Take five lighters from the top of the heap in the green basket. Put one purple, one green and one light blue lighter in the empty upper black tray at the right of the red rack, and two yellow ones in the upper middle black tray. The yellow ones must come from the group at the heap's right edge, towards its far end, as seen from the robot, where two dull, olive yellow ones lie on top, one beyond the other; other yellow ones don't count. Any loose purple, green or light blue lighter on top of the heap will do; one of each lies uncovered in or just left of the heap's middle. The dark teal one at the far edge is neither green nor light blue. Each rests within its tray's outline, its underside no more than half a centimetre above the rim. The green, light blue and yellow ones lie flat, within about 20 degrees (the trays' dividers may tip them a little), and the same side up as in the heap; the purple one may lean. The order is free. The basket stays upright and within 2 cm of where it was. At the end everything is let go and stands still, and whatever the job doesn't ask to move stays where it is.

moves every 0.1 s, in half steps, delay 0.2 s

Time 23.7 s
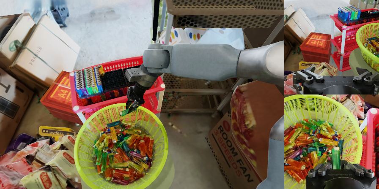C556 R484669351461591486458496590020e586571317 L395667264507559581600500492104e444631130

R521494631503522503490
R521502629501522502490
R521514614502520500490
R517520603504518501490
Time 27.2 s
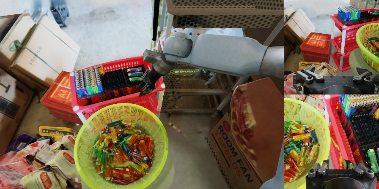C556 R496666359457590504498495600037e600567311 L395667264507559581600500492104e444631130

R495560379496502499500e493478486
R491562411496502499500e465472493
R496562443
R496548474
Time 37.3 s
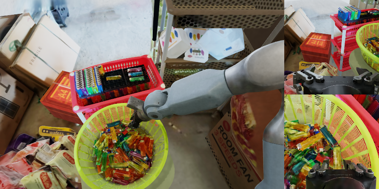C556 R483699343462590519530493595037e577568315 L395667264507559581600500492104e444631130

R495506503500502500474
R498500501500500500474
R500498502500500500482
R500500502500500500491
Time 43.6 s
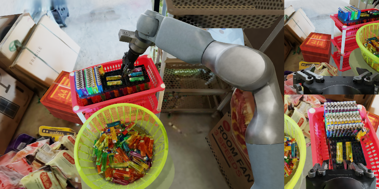C556 R474660388458591501487492599037e565577319 L395667264507559581600500492104e444631130

done
